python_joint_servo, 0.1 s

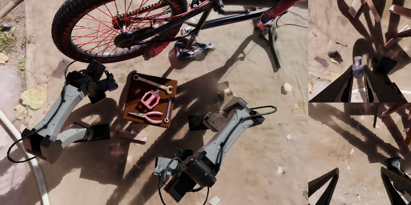R joints 131 86 94 -88 0 54, -181 -100 348, -13 14 -98, 96 -21 -16, 97. L joints -30 72 58 -75 -1 36, 170 215 233, 2 1 -100, -92 -40 -2, 26. Camera -46 -21 1158, 16 -2 -99, -10 -100 0
right.servo_j([2.286, 1.493, 1.646, -1.535, -0.002, 0.941])
right.gripper.move(0.097)
left.servo_j([-0.527, 1.254, 1.008, -1.306, -0.017, 0.633])
left.gripper.move(0.026)

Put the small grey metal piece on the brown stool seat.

right.gripper.move(0.098)
left.servo_j([-0.708, 1.388, 1.264, -1.414, -0.019, 0.428])
left.gripper.move(0.000)
